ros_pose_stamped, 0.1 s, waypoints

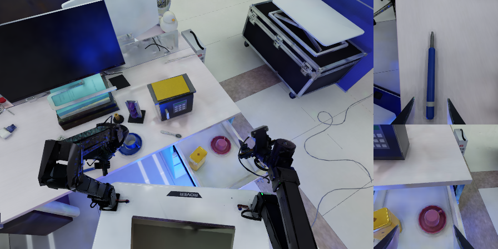R 261 -247 141, 78 39 -50, 44 -90 -1, 55. L 149 391 47, -25 62 -74, 93 36 -1, 33. Camera -105 -2 873, 50 1 -87, 6 -100 2
right_pose: {position: {x: 0.2615, y: -0.2465, z: 0.1415}, orientation: {x: -0.843, y: -0.196, z: -0.487, w: 0.116}}
right_gripper: {position: 0.0550}
left_pose: {position: {x: 0.1488, y: 0.3911, z: 0.0471}, orientation: {x: -0.529, y: -0.770, z: -0.200, w: 0.298}}
left_gripper: {position: 0.0334}

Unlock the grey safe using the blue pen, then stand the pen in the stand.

right_pose: {position: {x: 0.2614, y: -0.2465, z: 0.1413}, orientation: {x: -0.845, y: -0.194, z: -0.486, w: 0.115}}
right_gripper: {position: 0.0548}
left_pose: {position: {x: 0.1443, y: 0.3945, z: 0.0296}, orientation: {x: -0.526, y: -0.771, z: -0.202, w: 0.296}}
left_gripper: {position: 0.0344}
